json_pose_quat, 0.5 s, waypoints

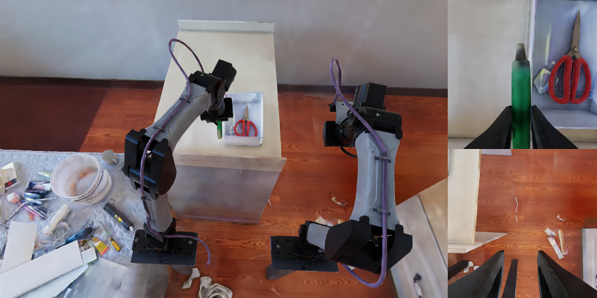R 275 -279 463, 48 -1 -88, -1 -100 1, 31. L 380 67 409, 36 -7 -93, 7 -99 11, 17. Camera -163 28 1071, 53 2 -85, 4 -100 0
{"right": {"position": [0.275, -0.279, 0.463], "rotation": [0.007, 0.968, -0.001, 0.250], "gripper": 0.031}, "left": {"position": [0.380, 0.067, 0.409], "rotation": [0.045, 0.981, 0.046, 0.181], "gripper": 0.017}}

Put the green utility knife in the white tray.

{"right": {"rotation": [0.006, 0.968, -0.001, 0.250], "gripper": 0.032}, "left": {"position": [0.458, -0.039, 0.408], "rotation": [0.064, 0.973, 0.005, 0.224], "gripper": 0.000}}
